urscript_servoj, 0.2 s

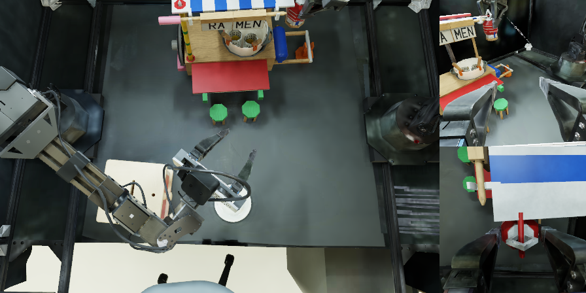R joints -37 -5 -1 13 80 -40, 188 -130 293, -2 35 -94, 100 7 1, 47. L joints -40 23 2 85 90 -115, -107 -4 267, 79 -61 -7, -61 -79 0, 56. Camera -239 26 818, 22 1 -97, 2 -100 -1
servoj([-0.6431, -0.0890, -0.0257, 0.2301, 1.4025, -0.6997]) # right
rq_move(52) # right
servoj([-0.6927, 0.3995, 0.0356, 1.4860, 1.5748, -2.0071]) # left
rq_move(14) # left

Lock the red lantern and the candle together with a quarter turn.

servoj([-0.6422, -0.0899, 0.0037, 0.2287, 1.3862, -0.7044]) # right
rq_move(97) # right
